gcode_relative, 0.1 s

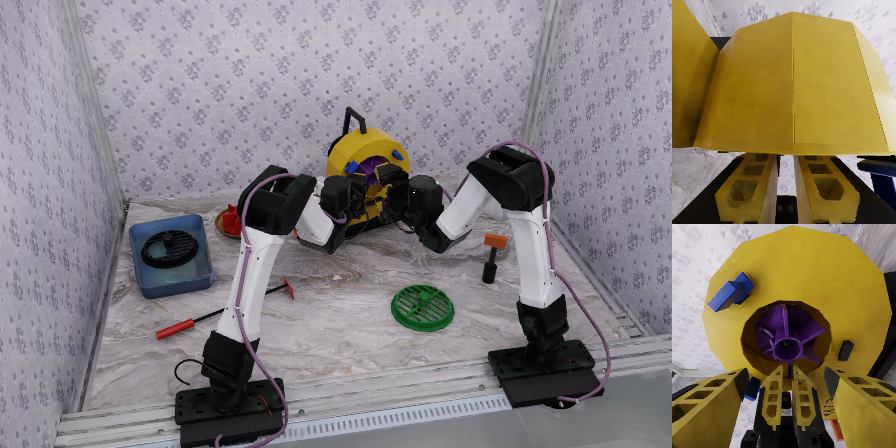R 455 -71 174, 95 32 -2, -1 -5 -100, 75. L 481 -34 170, 87 -49 -1, 1 0 100, 12. Camera -735 226 941, 80 -13 -58, -16 -99 0

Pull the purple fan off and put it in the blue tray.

T1 G91 G1 X2.5 Y1.5 Z-0.3 A0.0 B0.0 C0.0 S75.4
T2 G91 G1 X0.0 Y0.0 Z0.0 A0.0 B0.0 C0.0 S11.0
